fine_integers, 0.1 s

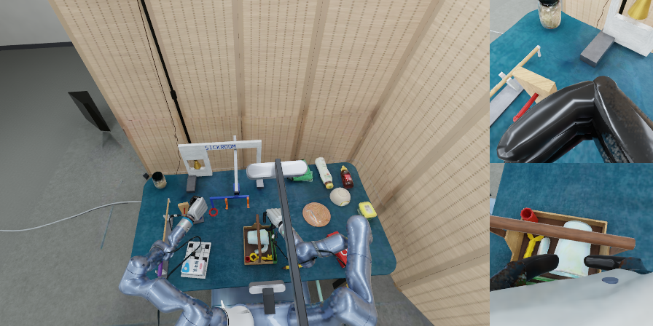R 387 -27 186, -8 57 -82, 99 15 0, 26, tips -6 96 115, -22 115 143, -25 79 89, -39 79 74, -58 82 68. L 540 336 168, 59 42 -69, 58 -81 0, 14, tips 2 99 116, 24 112 142, 24 77 86, 39 75 74, 56 75 66. Camera -57 62 1249, 62 -1 -79, -5 -100 -3
38692,-2718,18568,-17146,-19854,-5445,2576,-609,9613,11526,-2250,11537,14337,-2470,7902,8860,-3906,7932,7378,-5751,8223,6790,54024,33584,16840,-25575,-8222,-10984,1423,183,9902,11558,2355,11169,14162,2415,7734,8635,3950,7494,7429,5626,7536,6579

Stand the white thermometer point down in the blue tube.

38686,-2716,18557,-17148,-19859,-5454,3247,-597,9645,11471,-2246,11467,14315,-2470,7902,8860,-3906,7932,7378,-5751,8223,6790,53825,33490,14804,-25598,-8176,-10924,0,193,9884,11590,2355,11167,14162,2415,7734,8635,3950,7494,7429,5626,7536,6579
